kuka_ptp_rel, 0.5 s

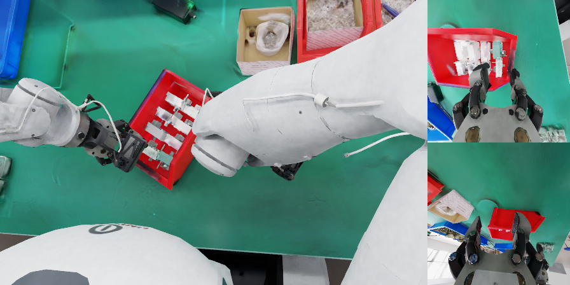R joints 38 -72 -51 -124 -156 -29 -30, 315 -89 151, 21 6 -98, -84 52 -15, 70. L joints -38 -52 65 -118 48 -25 -2, 286 159 144, -10 -36 -93, -88 47 -9, 42. Camera 151 -200 850, 21 24 -95, 5 -97 -23

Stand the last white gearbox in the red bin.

R: GRIP(70.6)
L: PTP_REL {A1 -7.87, A2 13.70, A3 9.92, A4 -1.10, A5 16.42, A6 -1.63, A7 6.47}
L: GRIP(69.1)
